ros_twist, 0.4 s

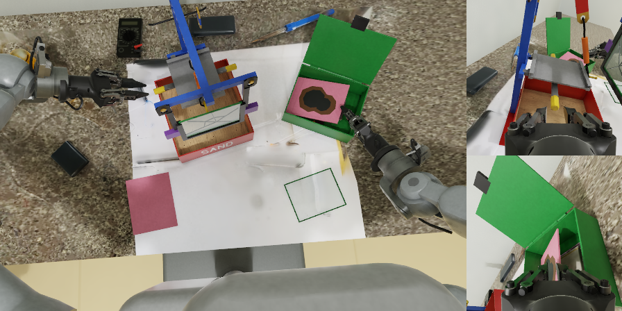R 471 -319 82, 84 31 -44, -24 -51 -82, 15. L 525 194 175, 9 -87 -48, -93 -25 27, 29. Camera 129 1 1044, 24 -2 -97, -7 -100 0

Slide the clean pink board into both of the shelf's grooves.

right_twist: {linear: {x: -0.033, y: -0.018, z: 0.065}, angular: {x: -0.26, y: 0.12, z: 0.00}}
right_gripper: {position: 0.022}
left_twist: {linear: {x: 0.000, y: 0.000, z: 0.000}, angular: {x: 0.00, y: 0.00, z: 0.00}}
left_gripper: {position: 0.030}
